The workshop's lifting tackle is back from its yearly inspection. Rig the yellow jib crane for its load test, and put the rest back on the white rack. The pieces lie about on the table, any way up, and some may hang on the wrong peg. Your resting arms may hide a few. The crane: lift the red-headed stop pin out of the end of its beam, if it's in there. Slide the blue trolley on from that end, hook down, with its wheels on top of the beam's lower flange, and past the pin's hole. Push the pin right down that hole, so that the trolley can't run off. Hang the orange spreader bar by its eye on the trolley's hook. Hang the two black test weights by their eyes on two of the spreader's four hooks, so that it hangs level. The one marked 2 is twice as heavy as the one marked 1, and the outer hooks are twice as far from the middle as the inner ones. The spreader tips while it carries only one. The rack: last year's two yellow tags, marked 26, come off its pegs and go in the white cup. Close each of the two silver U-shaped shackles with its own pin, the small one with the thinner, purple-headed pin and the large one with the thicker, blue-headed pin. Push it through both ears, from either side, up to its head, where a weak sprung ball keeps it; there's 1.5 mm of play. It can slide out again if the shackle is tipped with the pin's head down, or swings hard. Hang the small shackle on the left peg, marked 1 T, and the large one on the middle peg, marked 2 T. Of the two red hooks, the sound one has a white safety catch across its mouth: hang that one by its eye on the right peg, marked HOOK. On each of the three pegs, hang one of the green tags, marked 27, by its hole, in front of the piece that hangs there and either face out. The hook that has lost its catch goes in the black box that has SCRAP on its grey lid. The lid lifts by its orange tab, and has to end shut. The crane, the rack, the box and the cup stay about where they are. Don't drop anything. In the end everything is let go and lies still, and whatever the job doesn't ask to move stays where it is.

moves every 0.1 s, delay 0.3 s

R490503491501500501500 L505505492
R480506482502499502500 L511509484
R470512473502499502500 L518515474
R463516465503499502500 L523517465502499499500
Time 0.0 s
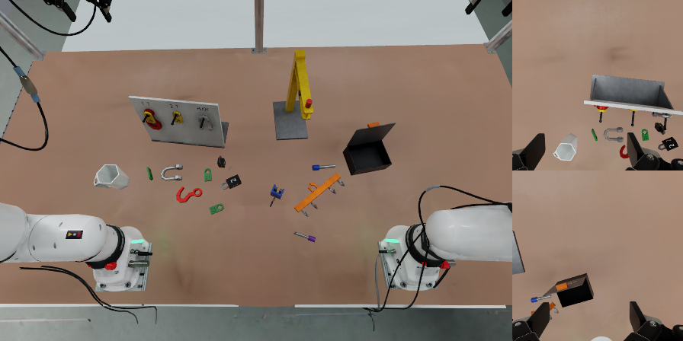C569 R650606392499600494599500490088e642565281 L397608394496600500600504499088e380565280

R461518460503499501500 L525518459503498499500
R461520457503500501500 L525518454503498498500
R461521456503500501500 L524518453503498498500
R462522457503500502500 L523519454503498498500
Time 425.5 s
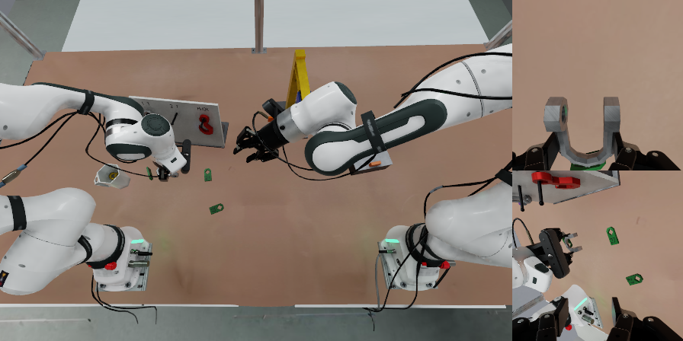C569 R490668323430570487571566474052e637578308 L410720332473596499505500400060e349575294

R524541492495508486500
R528547492494509485500
R524537493496508487500
R527537493496508487500
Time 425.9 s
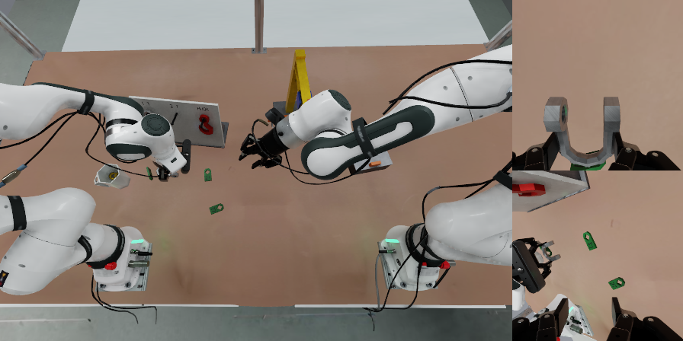C569 R495681322437576486576556466052e633578306 L410720332473596499505500400060e349575294

R531538493495509486500
R536544494495511484500
R530535493496509487500
R533534494497510487500
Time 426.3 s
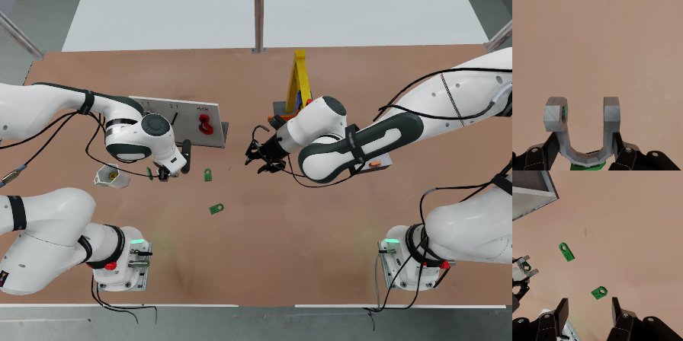C569 R500691322445582486578546458052e629577304 L410720332473596499505500400060e349575294

R536534494496511486500
R541537495496512484500
R546537497496513483500
R548536497496514483500
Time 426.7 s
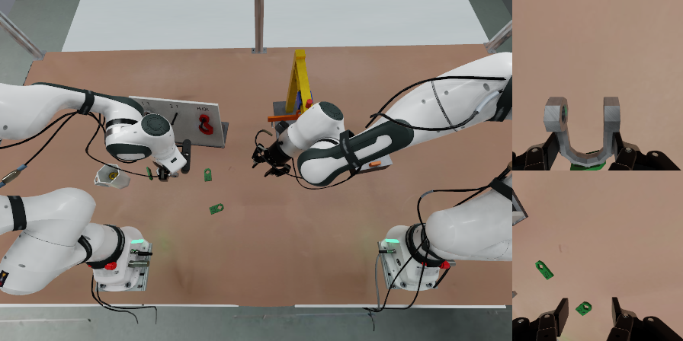C569 R506699322451586487579537451052e625576302 L410720332473596499505500400060e349575294

R546531497497513485500
R549529498498514484500
R552528499498515484500e491491477
R548524498498514485500
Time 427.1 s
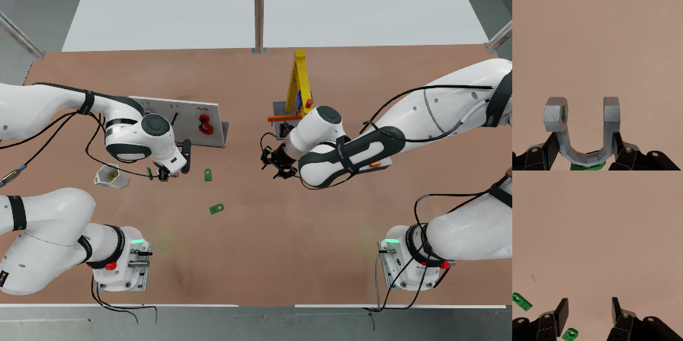C569 R515709324462592488576524439052e621575299 L410720332473596499505500400060e349575294

R551521499499515485500
R553519500499517485500
R548516498499514487500
R551514499499515487500
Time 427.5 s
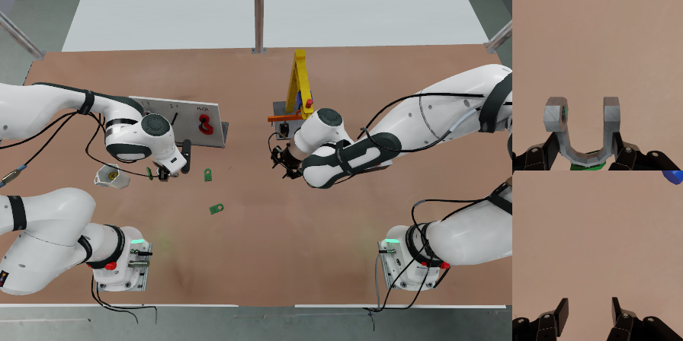C569 R527716328473596492567513427052e618574295 L410720332472596499505500400060e349575294

R554513500499518486500
R546510497499514488500
R549508497499516489500
R550505497499518489500
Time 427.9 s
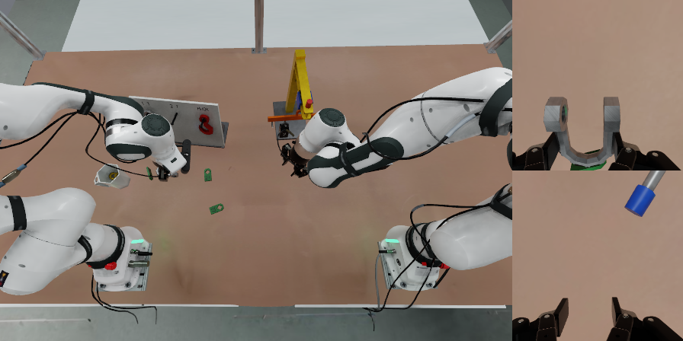C569 R537719332482598495555506417052e618573292 L410720332472596499505500400060e350575294

R544505494499515490500
R543503494499515491500
R541502493499515492500
R540502492499515492500
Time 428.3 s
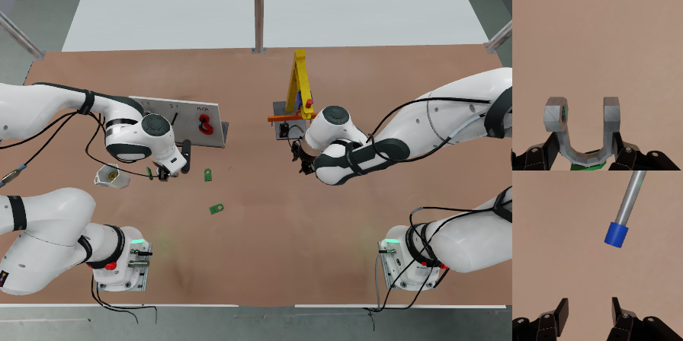C569 R547720336489599498540502408052e619571289 L410720332472596499505500400060e350575294

R535503490499511493500
R532503489499509493500
R529503488499508494500
R528503487499508494500
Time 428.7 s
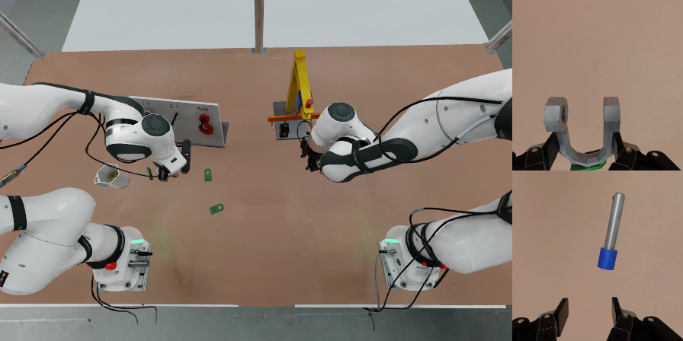C569 R553719339493600499528501404052e620570287 L410720332472596499505500400060e350575294

R527504487499507495500
R523505486499505495500
R523505486499505495500
R523504486499505495500
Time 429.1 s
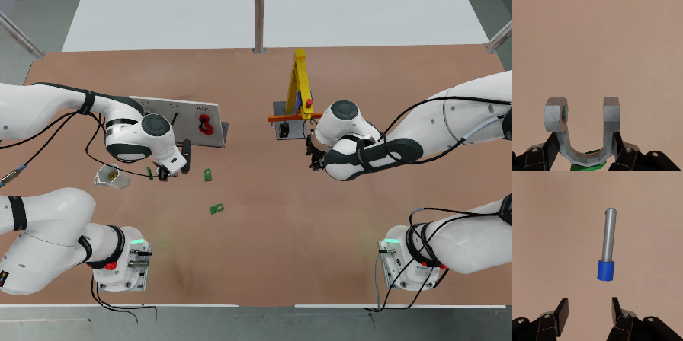C569 R557717340495600500518501402052e622569285 L410720332472596499505500400060e350575294

R523504485498505496500
R522504485498504496500
R521505485498504496500
R519506484498503496500
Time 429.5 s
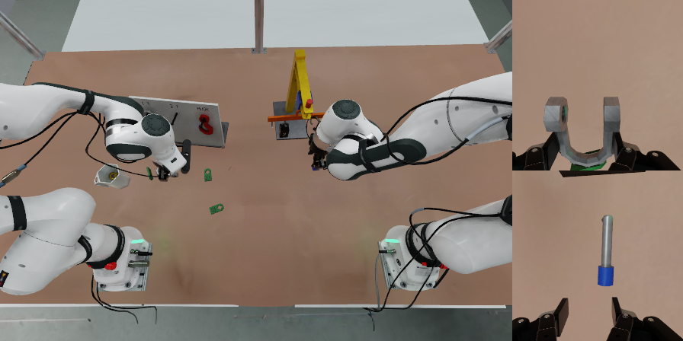C569 R559717341496600501514502401052e622568284 L410720332472596499505500400060e350575294

R518507484498502496500
R517507484498501497500
R517507484498501497500
R517507484498500497500
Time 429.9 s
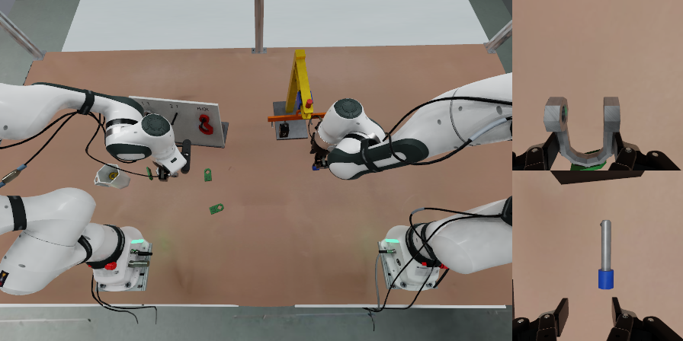C569 R560716341497600501511502401052e623568284 L410720332472596499505500400060e350575294

R516507484498500497500
R516507484498500497500
R516507484498500497500
R516507484498500497500
R516507484498500497500
R514505486499500497500
R509503491
R504500495
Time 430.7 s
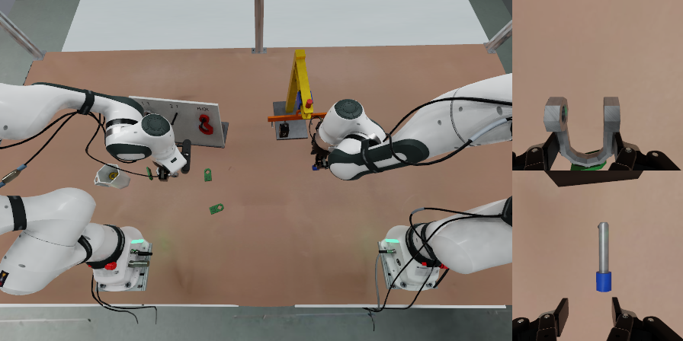C569 R562717340498600500511500401052e623568283 L410720332472596499505500400060e350575294

hold
hold
hold
hold
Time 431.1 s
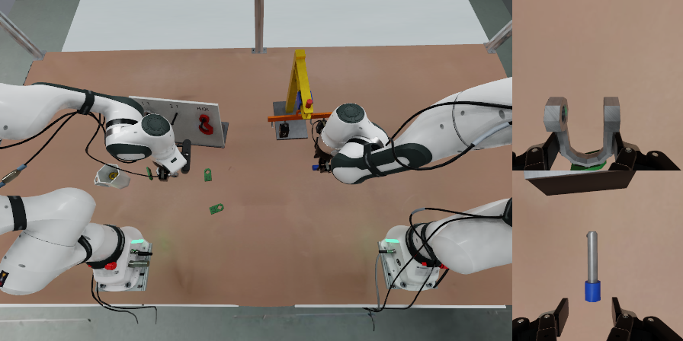C569 R564718337499600500511500401052e623567282 L410720332472596499505500400060e350575294

hold
R501507500
R501513499
R500520499
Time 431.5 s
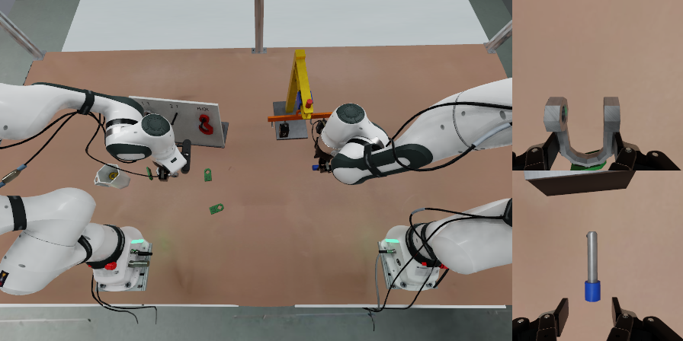C569 R565718337500600500511500401052e623567282 L410720332472596499505500400060e350575294

R498524499
R494527500
R493525501499501503500
R492523502499501503500
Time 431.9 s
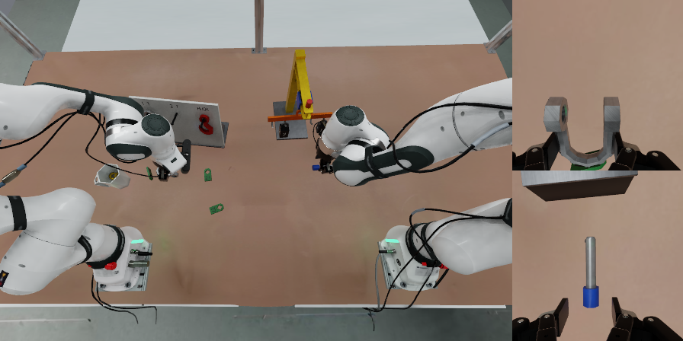C569 R567720336502600501511501401052e623568283 L410720332472596499505500400060e350575294

R492520502
R492519503
R491516503
R491516503
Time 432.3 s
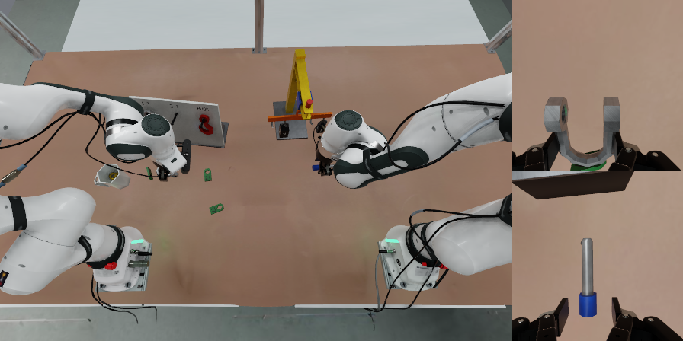C569 R567724336502600500510500401052e621569286 L410720332472596499505500400060e350575294

R491516503
R491515503
R491514504
R491512504
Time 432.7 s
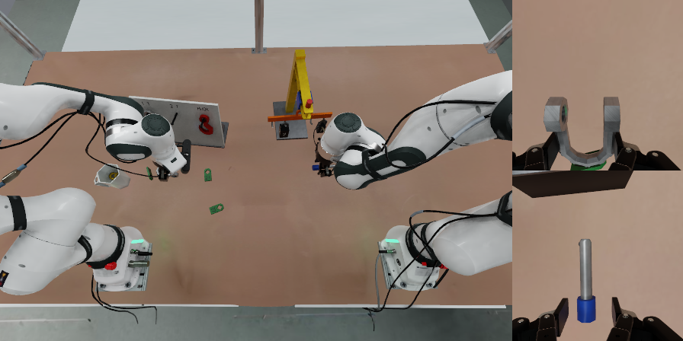C569 R567726336502600501510500401052e620570288 L410720332472596499505500400060e350575294

R490511504
R490510504
R490510504
R490510505
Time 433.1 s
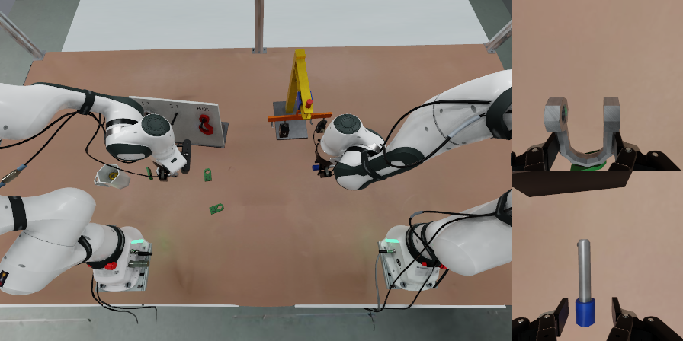C569 R567728336502600500510500401052e620571289 L410720332472596499505500400060e350575294

R491510505
R492509504
R492507504
R493506504
R493505504
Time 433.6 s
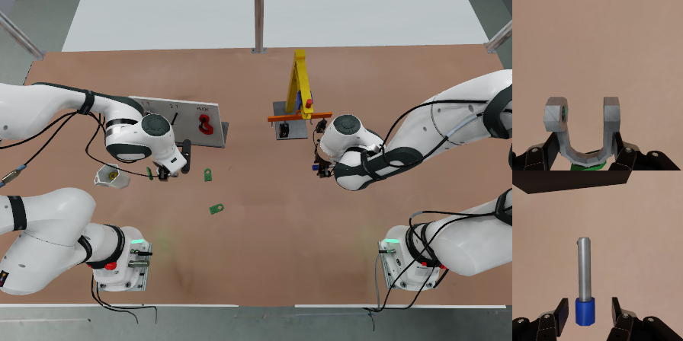C569 R567728336501600500510500400052e619571290 L410720332472596499505500400060e350575294

R493505504
R493505504
R493505504
R494505503
R496505502
R498503501
hold
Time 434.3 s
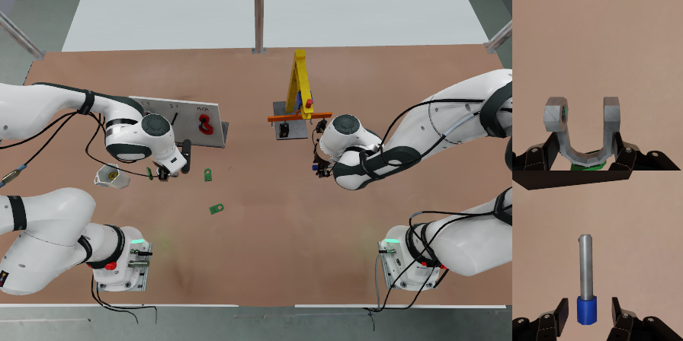C569 R565729336500600500510500400052e619572291 L410720332472596499505500400060e350575294

hold
hold
R501498501
R501498501
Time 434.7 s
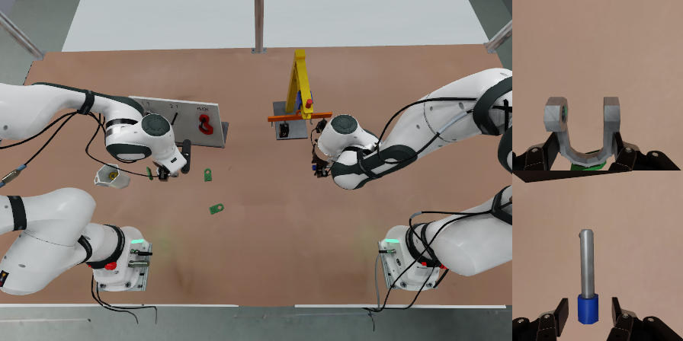C569 R565730337500600500510500400052e618573292 L410720332472596499505500400060e350575294

R501498501
hold
R502499500
R502499500
R502499500
R502499500500500500460
R502499500500500500460
R502494500500500500460
R502490500500500500464
R502480500500500500477
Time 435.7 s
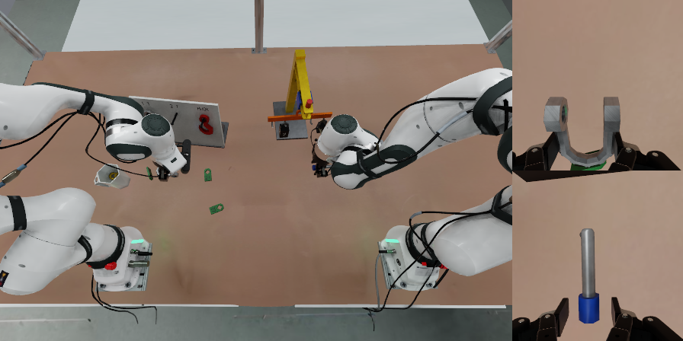C569 R564730337499600500510500400036e618573292 L410720332472596499505500400060e350575294

R502469500500500500477
R503465499499500499477
R505463497
R506472496
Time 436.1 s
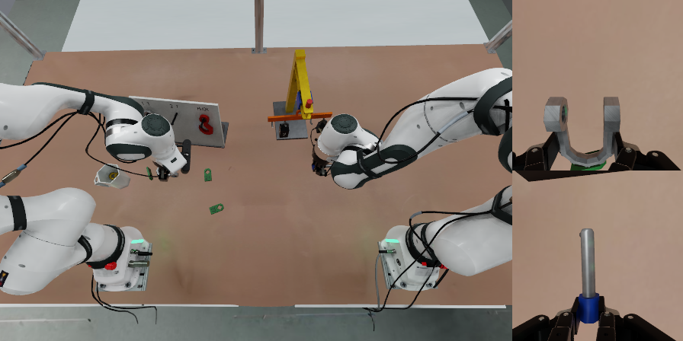C569 R564729337499600500509500400022e619572291 L410720332472596499505500400060e350575294

R506481495
R507489494
R507494493
R507495493
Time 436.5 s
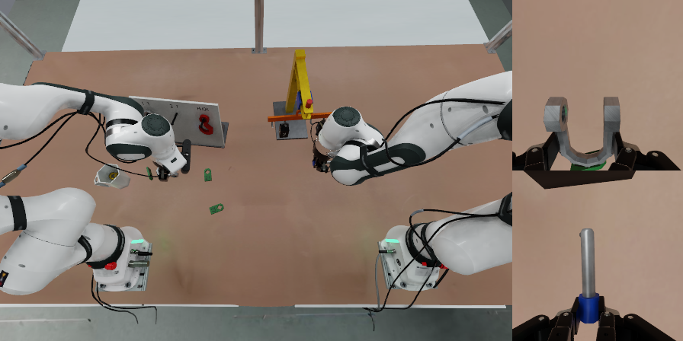C569 R563721338499600501509501400022e621569286 L410720332472596499505500400060e350575294

R507495493
R507495492
R506495492
R506495494
R505494494
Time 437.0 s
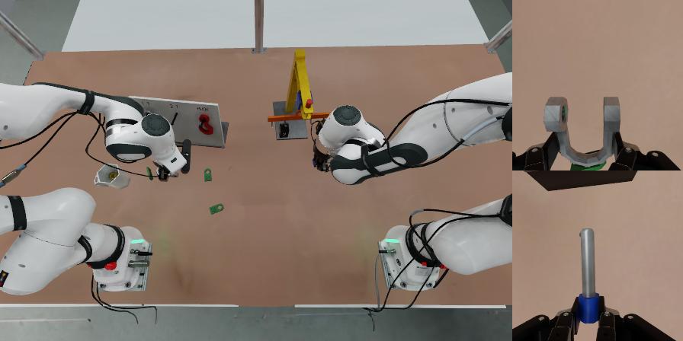C569 R563721338500600501509501400022e622569285 L410720332472596499505500400060e350575294

R505494495
R505494495
R505494495
R506494495
R505494495
R505495496
R505496496
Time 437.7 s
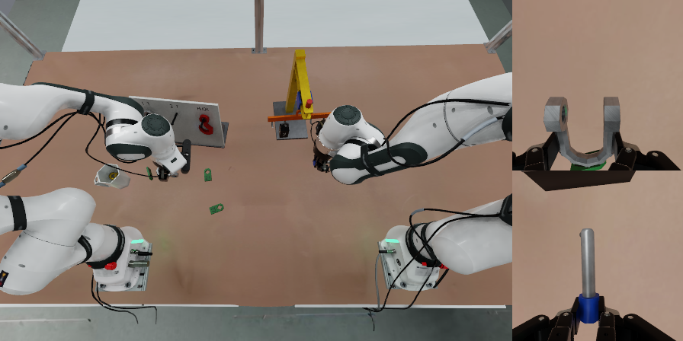C569 R564721338500600500510500400022e622569285 L410720332472596499505500400060e350575294

R505497496
R504497496
R504497496
R504496496
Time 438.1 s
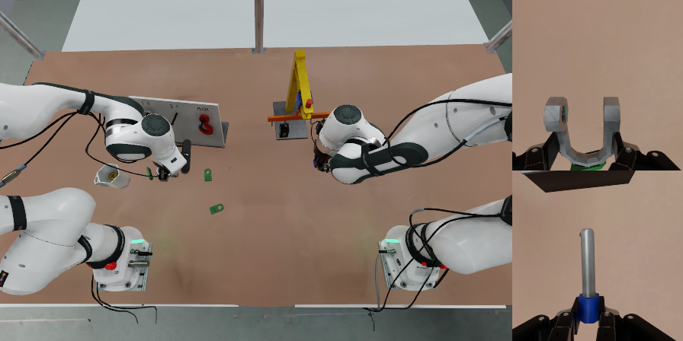C569 R564720338500600500510500400022e622568284 L410720332472596499505500400060e350575294

R504496496
R504496496
R504496496
R504497496
R504497497
R503498498
R502498499
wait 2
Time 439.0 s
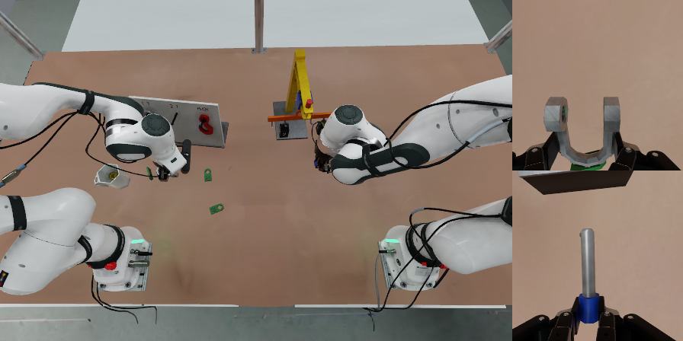C569 R565720337500600499510499400022e623568284 L410720332472596499505500400060e350575294

hold
R492491497501501503490 L507492501503501498490
R484483495502503505490 L514485502506502496490
R473467490500505508490 L528469505512504493490
R466453486499506511490 L538457506517505490490
R462443484497506512490 L545449507519506487490
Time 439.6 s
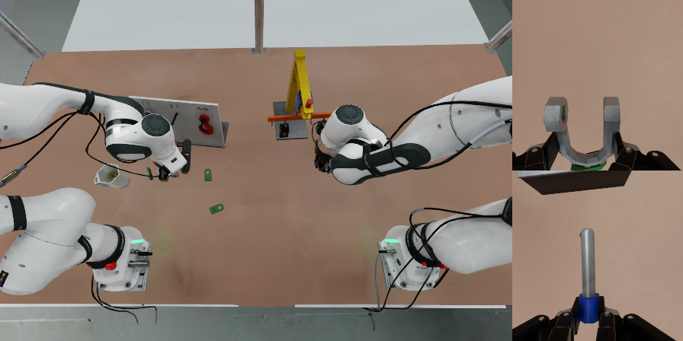C569 R563718336498600499508499400022e623567281 L411719332473596501504502400060e349574292

R461438484497507513490 L548445507520506485490
R459436486496507513490 L548442508520506483490
R456436487495507514490 L547440509520506482490
R453436490495507514490 L545439510520506482490
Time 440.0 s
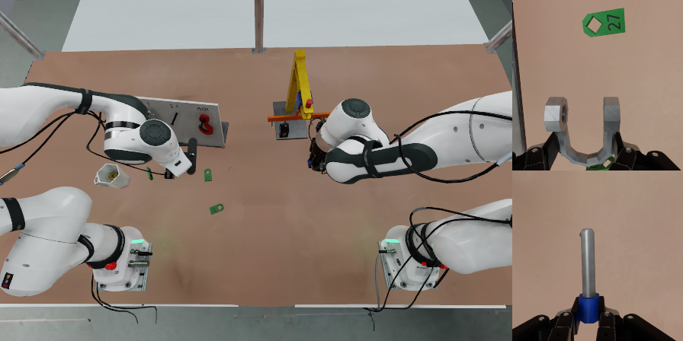C569 R553705332486599497501497400022e627565271 L424707334481596518498518402060e347573287

R452437492494507515490 L544438510520506482490
R451437495493508515490 L543438510521506482490
R451437498493508515490 L544438511521506482490
R451437502492509516490 L544438511521506482490
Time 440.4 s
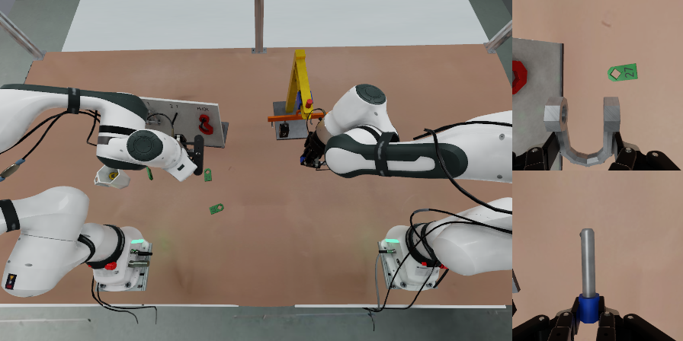C569 R541686327471596494494492400022e632563259 L440692336498593537496537407060e340575283

R451437504492509516490 L544439512521506482490
R451437507491510516490 L543439514521506481490
R451437509491510516490 L543438516521506481490
R455443511491510515490 L535446515517505483490
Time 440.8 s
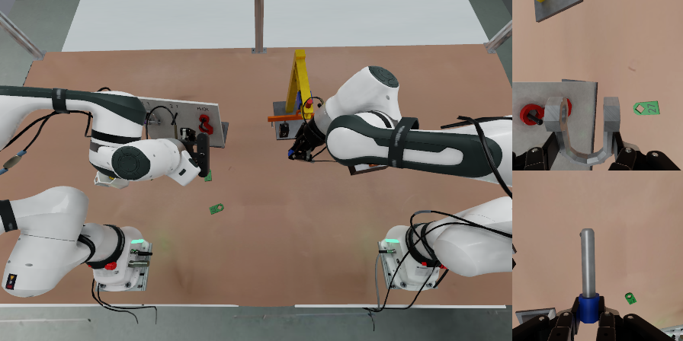C569 R529670326458590492489486402022e634563254 L453679337513585551496552415060e337577282

R459449513491510514490 L527454513514504486490
R463456513491509513490 L521461512512503488490
R464459516491509512490 L516467510510502490490
R463461518491509512490 L514471509509502492490
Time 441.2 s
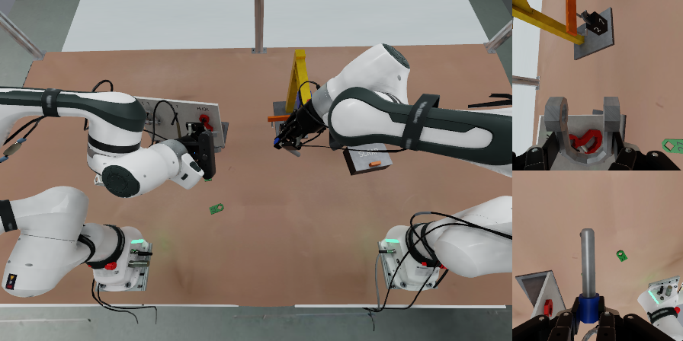C569 R515650328441580491484478404022e635563253 L466665339531571564501567425060e337576281

R462462520490509512490 L512473508508502493490
R460464524490509513490 L510475508507501494490
R459467528490510513490 L508477508506501494490
R458469531490510513490 L507478508506501494490
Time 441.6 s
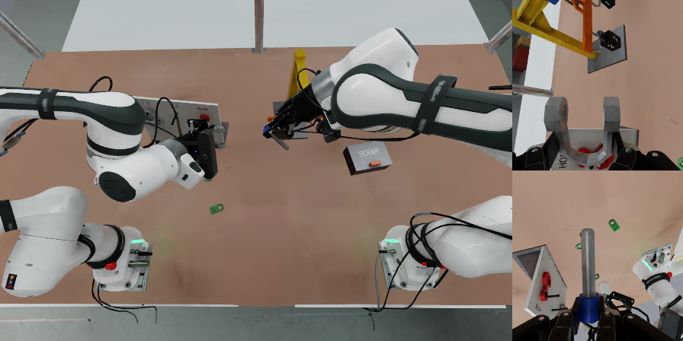C569 R508638330431571492481471406022e635563254 L470661340536565567503571429060e337576281

R457472536490510514490 L506480507505500495490
R456473539490510514490 L505481507504500496490e497501496
R457476540491510514490 L504482507504500496490
R457480544492510515490 L504482507504500496490
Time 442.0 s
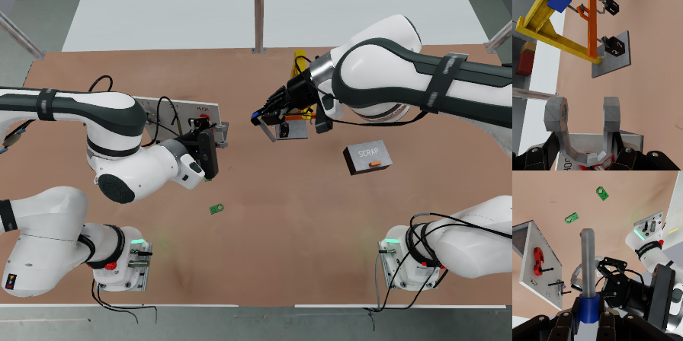C569 R500627333422562492480463410022e634563257 L471659340538563568504572431060e337576281

R456483547492511515490 L503483508504500497490
R461489545492510513490 L502483508504500497490
R461495548492510514490 L502483508504500497490
R460498552491511515490 L502483508504499497490
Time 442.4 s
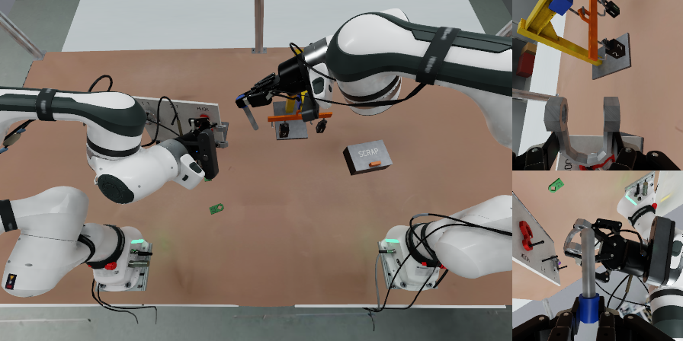C569 R490617341412547495479451415022e630563263 L472659340539563567504572430060e337576281

R465503547493510513490 L502483508504499497490
R468510546493509511490 L502484509504499497490
R470514545493509510490 L501484509504499497490
R473517542493509509490 L501484509504499497490
